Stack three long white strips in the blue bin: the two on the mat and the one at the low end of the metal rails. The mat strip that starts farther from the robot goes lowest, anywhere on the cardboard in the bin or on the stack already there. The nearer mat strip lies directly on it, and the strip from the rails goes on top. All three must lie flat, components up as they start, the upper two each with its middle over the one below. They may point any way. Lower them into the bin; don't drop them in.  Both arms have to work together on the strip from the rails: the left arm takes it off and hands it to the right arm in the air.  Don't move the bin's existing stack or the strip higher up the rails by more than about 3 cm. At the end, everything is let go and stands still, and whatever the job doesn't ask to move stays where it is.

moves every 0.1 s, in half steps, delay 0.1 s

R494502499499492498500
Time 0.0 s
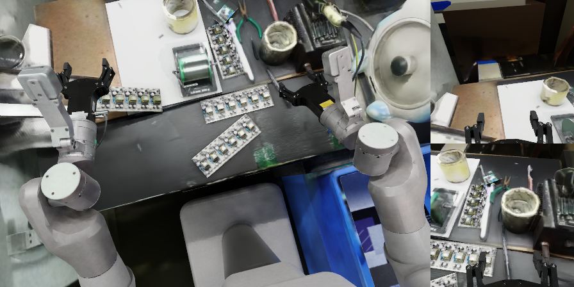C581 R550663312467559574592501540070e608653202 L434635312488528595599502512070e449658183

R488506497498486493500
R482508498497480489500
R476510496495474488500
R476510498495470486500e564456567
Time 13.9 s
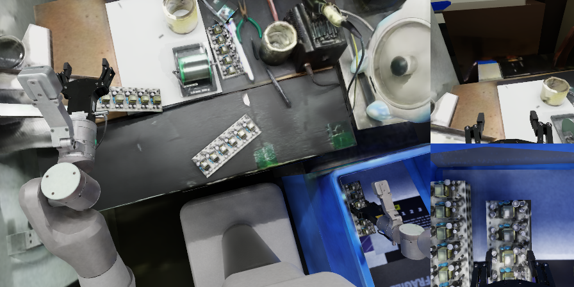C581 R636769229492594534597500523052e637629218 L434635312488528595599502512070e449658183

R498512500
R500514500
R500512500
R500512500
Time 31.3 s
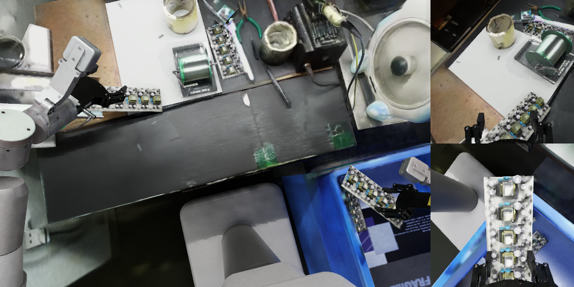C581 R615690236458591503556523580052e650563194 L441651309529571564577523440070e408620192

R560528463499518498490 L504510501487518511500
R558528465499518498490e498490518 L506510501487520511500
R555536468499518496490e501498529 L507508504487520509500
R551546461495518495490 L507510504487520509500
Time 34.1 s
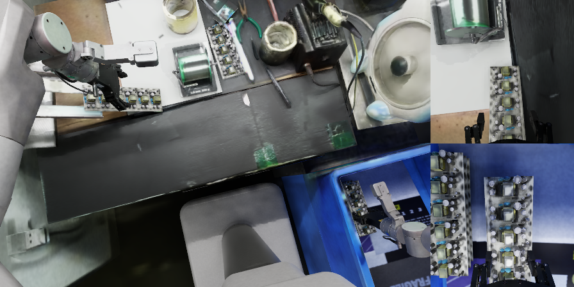C581 R638771222493598520596502527052e635628223 L445664306521598505515502401070e423584227

R498522500 L500500500
R498518500
R498516500500502498490 Le509476504
R498514500 Le511474505
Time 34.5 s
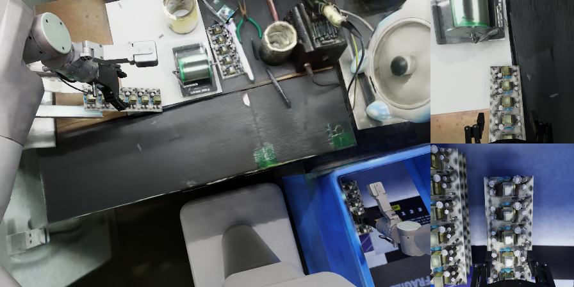C581 R638775222494598520597501525052e633632222 L446665306523597505516501401070e424583227

R498514501 L494498501
R500516502500502498490
R498510501
R496504499e502502490
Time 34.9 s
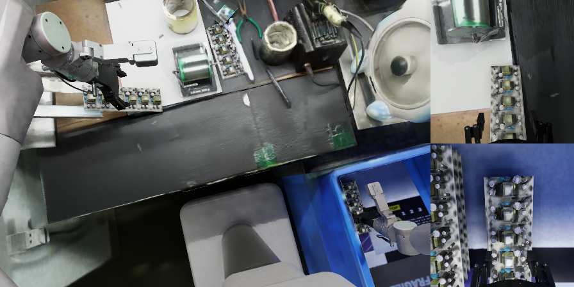C581 R637777222495598520597500524052e631634220 L445664306521598505516502401070e424581227

Re504500491
R504500501
R504500501
R503500503
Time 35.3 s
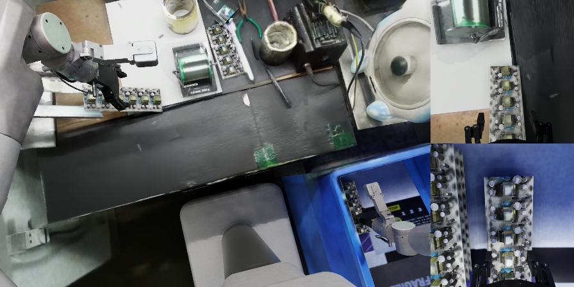C581 R637777222495598520597500524052e631635219 L445664306521598505516502401070e425580227

hold
hold
hold
hold
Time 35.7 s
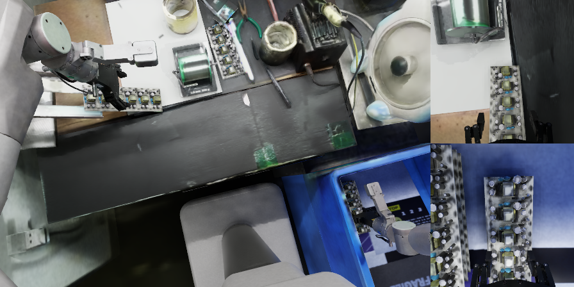C581 R637777222495598520597500523052e631635219 L445664306521598505516502401070e425580227

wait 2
R502502500
R503504503
R502504500
R500504500
R499506498
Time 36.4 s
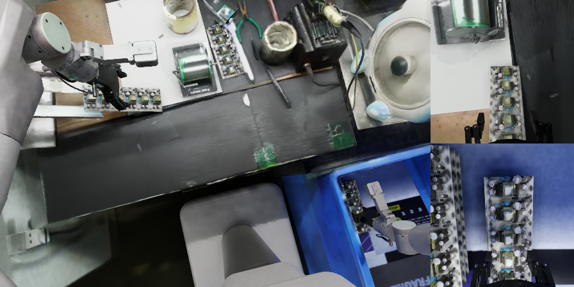C581 R638778222495598521597500524052e631635219 L445664306521598505516502401070e425580227

R500506500
R499506498
R500506500
R500500500
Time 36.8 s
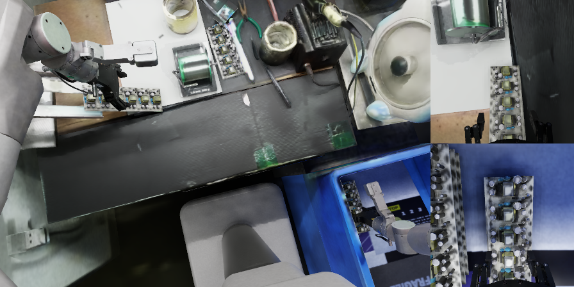C581 R638779222494598521597501524052e630636219 L445664306521598505516502401070e425580227

hold
hold
hold
hold
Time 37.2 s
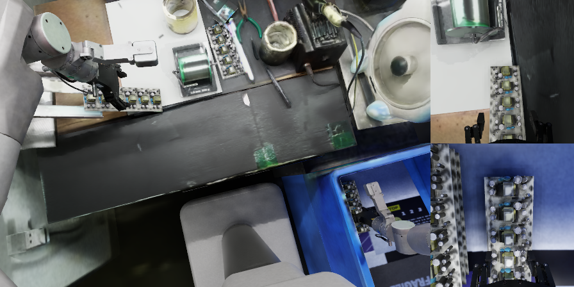C581 R638779222495598521597500524052e630636219 L445664306521598505516502401070e425580228

R500498500500500500519 L488516497
R500498500500500500519 L476532496496500499500
R502476500500498502516 L465546491
R500454500500498502505 L467550492
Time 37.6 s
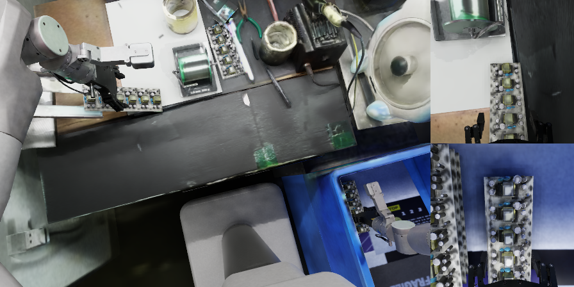C581 R637778222494598520597501524067e631635219 L443668306522598504515501401070e425582228

R505436503501496502500 L479534493
R503428505501494502500 L487520493e505498503
R503436505 L491510496e507490506
R501434504501494504500 L490504498
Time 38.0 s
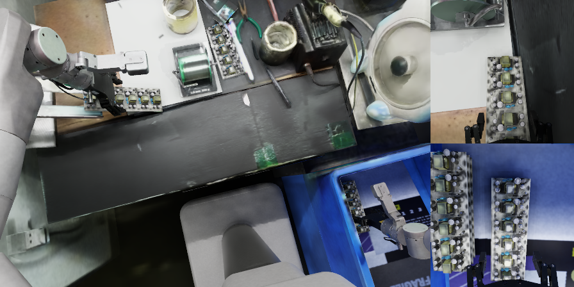C581 R638766221493598520596502527069e639623223 L439674305522597504516500401070e425584229

R500428502500490508500
R506430501501490506500
R503452505501494504500
R501462502500496502500 L500500500500500500460
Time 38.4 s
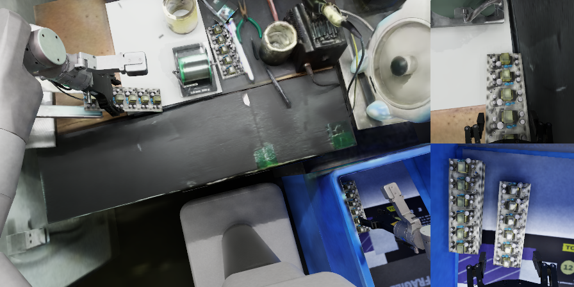C581 R638753221487597519594506534069e645611224 L438674305522598503516500401070e426584229

R498462500499494504500 L500500500500500500460
R502464500499494504500e516462485 L500500500500500500460
R504470501500494502500 L500500500500500500460
R503476497 L500500500500500500460e507492504
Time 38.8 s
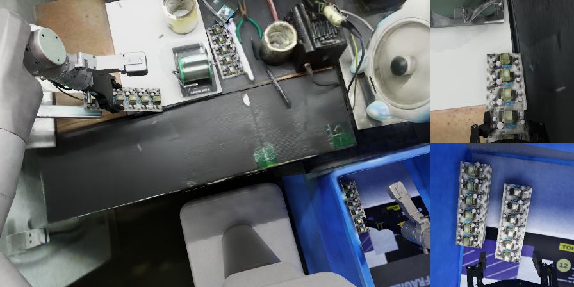C581 R637746222484597518592508538069e648604223 L438674305522598503516500401052e426584229

R501482494500498502500 L500500500500500500460e507492504
R499484498
R500484500501496502500
R498484501
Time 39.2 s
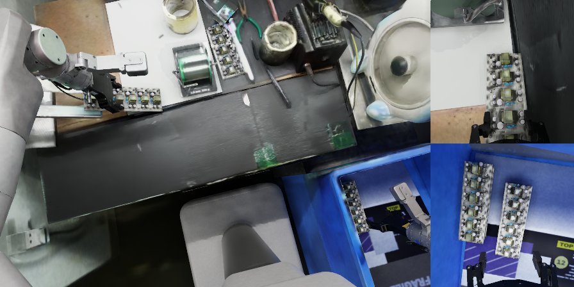C581 R638743221483597517591509540069e649600222 L438674305521598503515500401052e426583229

R500484500500498502500
R498490500
R500496500
hold
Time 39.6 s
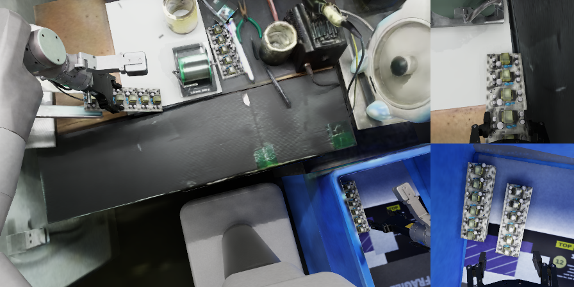C581 R638740221482597517591510541069e650597221 L438674305522598503516500401052e426582229

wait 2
R503476495501494504500 L500490498
R506452491502490507500 L501478496
R520424486506486510500 L501454496
R520406484507482512500 L499436496
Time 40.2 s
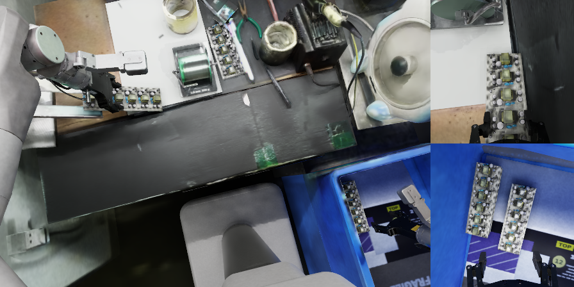C581 R638734220476596517587514547069e651592219 L439671305521598503515500401052e425580228

R529394480507482512500 L510430478499504494490
R528386480509480514500 L521434458501506488490
R519400488507480512500 L525458446502508484490
R509418498506484510500 L528480443500508482490
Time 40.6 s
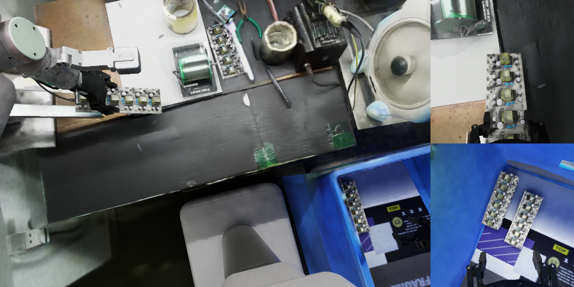C581 R641713216463591517577520561069e652575213 L441659299526596502512499401052e421574222

R496426507508484510500 L529492441500508482490
R499452506505488505500 L519494464501506488490
R485464521505488505500e492472500 L528498468501506488490
R461464534506484508500e491470502 L544500461499506485490
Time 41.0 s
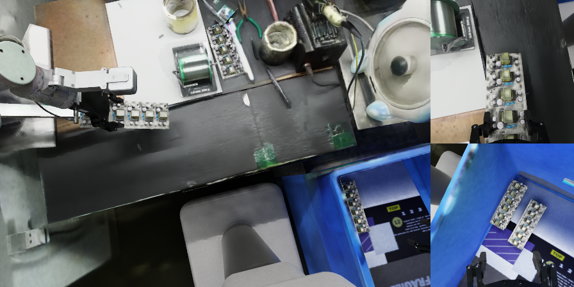C581 R640700217455588516569522569069e651565210 L446657289536593501507499400052e414572214

R454460536506482508500 L550502455500508484490
R454466538504484507500 L558504473501506486490
R452470546504484507500 L565508487500506490490
R449472547506484508500 L568510490498506491490
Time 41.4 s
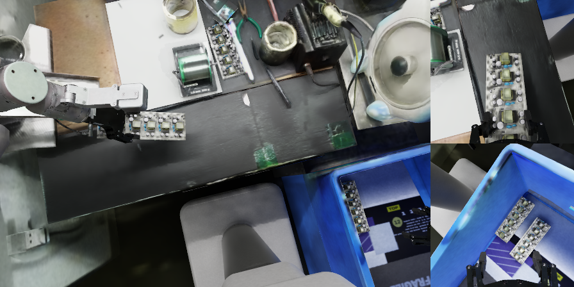C581 R630693224448585513558524578069e649560209 L456658283545589500503499400052e412573211

R449474549507486506500 L570510492498506491490
R447474547507486504500 L569512494500504492490
R447472547507484506500 L569512496500504492490
R447472547507486504500 L569512494498506491490
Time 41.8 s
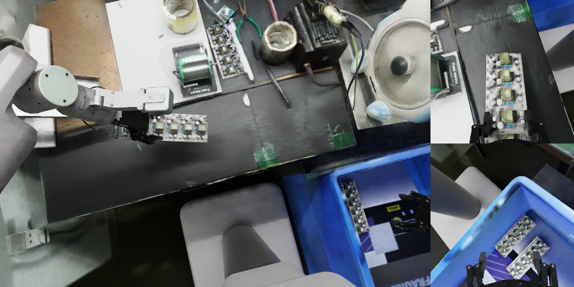C581 R620688233444582510548523585069e648557208 L470660283550587499500499400052e414575214

R449472549508488500500 L571512497498506491490
R449472547506488499500e495488503 L571512497500506492490
R449470549506486499500e495490503 L571512497500504492490
R450472543507488498500 L571510495498504491490
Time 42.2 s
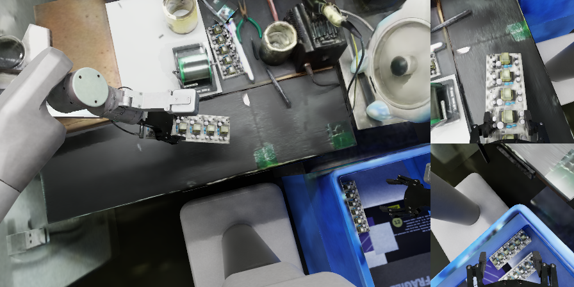C581 R610683243443582508540519590069e647555207 L483662283555584498497499400052e417577219

R450472543507488498500 L569512494498506493490
R449470547507488498500 L569512496499506494490
R449468549509488498500 L569512496500504492490
R447470547509490498500 L569510496498504491490
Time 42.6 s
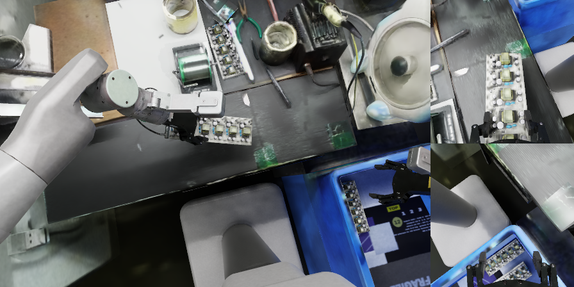C581 R599676253445583507532514594069e648556207 L498665283559580496494500400052e421580224

R445470546507490498500 L569512496498504491490
R443468548507488498500 L568510498500504492490
R445470548509488498500 L567510496500504492490
R445470546509488498500 L568510498500504492490
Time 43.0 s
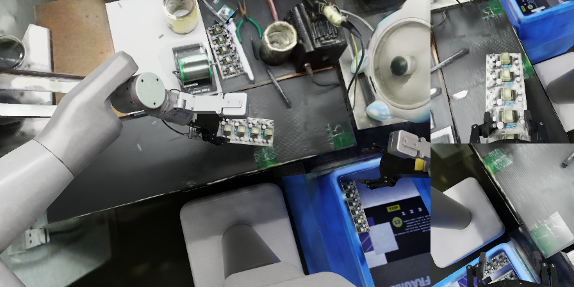C581 R591671261447584507526509596069e649559207 L510667283563577494491500400052e426583229

R444470546507488498500 L570512499498506491490
R444470546507488498500e514554518 L568510498498506491490e529536524
R438474543506490499500 L568510498500504492490e528538519
R432474543508492502500 L571510497500504492490
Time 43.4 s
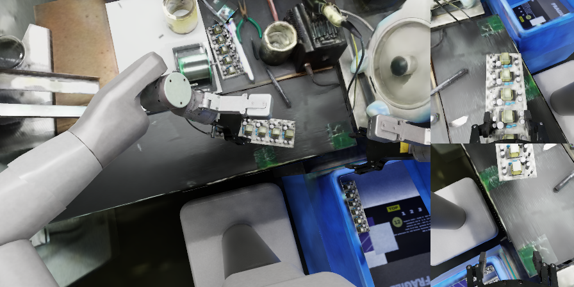C581 R581666270450586506519505598069e651567211 L523669283567574492488500401052e432588234

R437478538506492501500 L565510495499504494490
R457486523504494501500 L542506498
R463490516 L517502498
R464496512502498500500 L504498499
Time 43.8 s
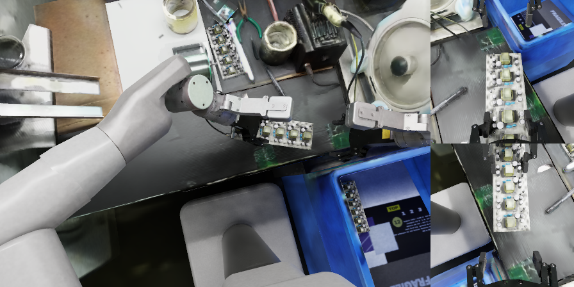C581 R571663276450586507515501599069e652577216 L533670282569572491486501401052e437592237

R460496511 L502498499
R468496506
R474496506
R480496505502498500500
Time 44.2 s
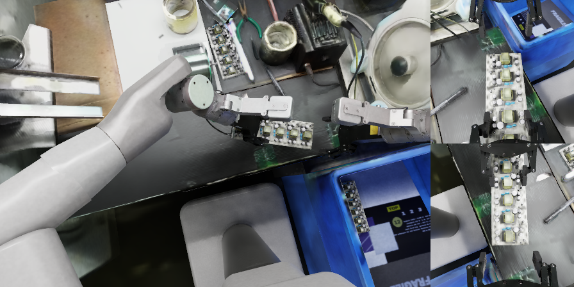C581 R565662278450586507515501599069e651584220 L533670282569572491486501401052e437592237

R482496506
R483496504
R483498504
R483498504
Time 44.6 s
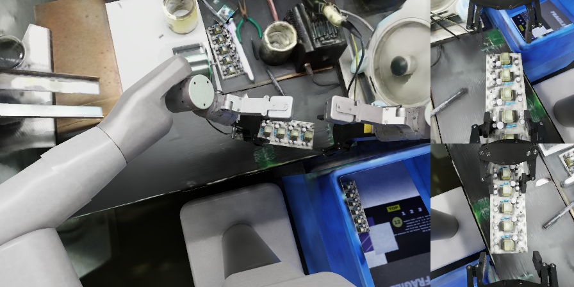C581 R562662279450586507514500599069e651587222 L534670282569572491486501401052e437592237

R489498503
R493498502
hold
hold
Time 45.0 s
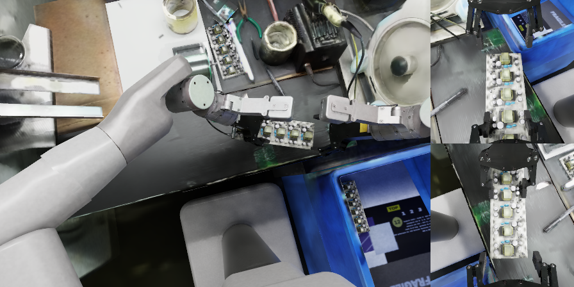C581 R560662279450586507514500599069e650589223 L534670282569572491486501401052e437592237

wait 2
R498514501500500498500
R495526503
R492530498497500497500
R495518497
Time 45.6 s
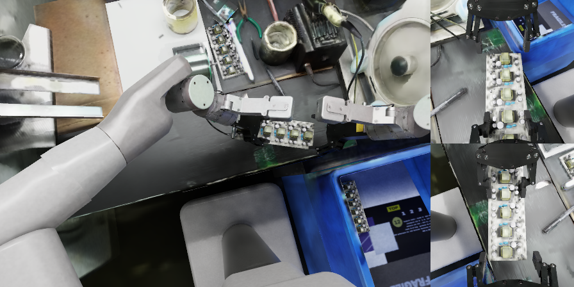C581 R560665280451587507514499599069e650591224 L534670282569572491486501401052e437592237

R493512496
R494514501
R494516501
R494516499
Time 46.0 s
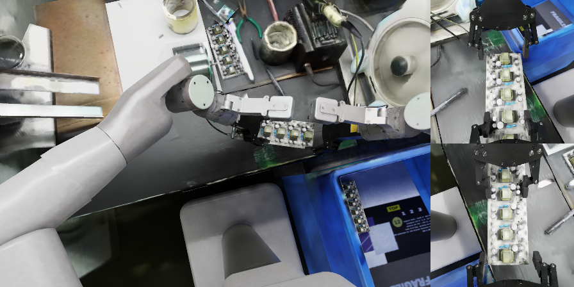C581 R559668280451587507514500599069e649595226 L534670282569572491486501401052e437592237

R494516499
R494516499
R495510497
R499506498500500500460
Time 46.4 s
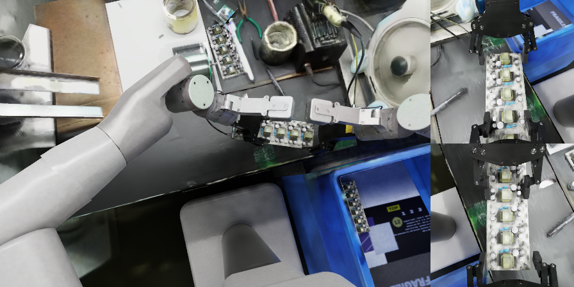C581 R558670280451587507514500599069e648596226 L534670282569572491486501401052e437592237

R500504498500500500460
R499502496498500500460
R500502498500500500460
R500502500500500500460
